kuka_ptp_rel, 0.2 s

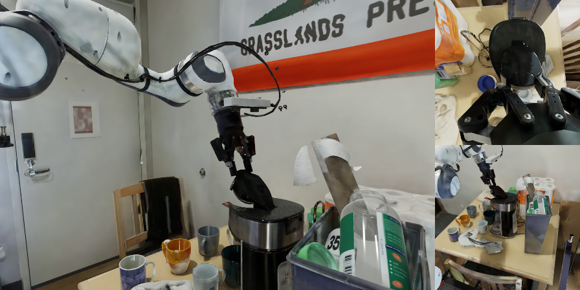R joints 2 32 8 -66 -27 92 -77, 703 -5 391, -2 -39 -92, -100 4 0, 50. Camera 252 -466 540, 62 78 -12, 78 -62 0

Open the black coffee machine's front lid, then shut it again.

PTP_REL {A1 3.94, A2 2.47, A3 -1.61, A4 0.24, A5 -5.49, A6 -1.58, A7 3.32}
GRIP(10.2)
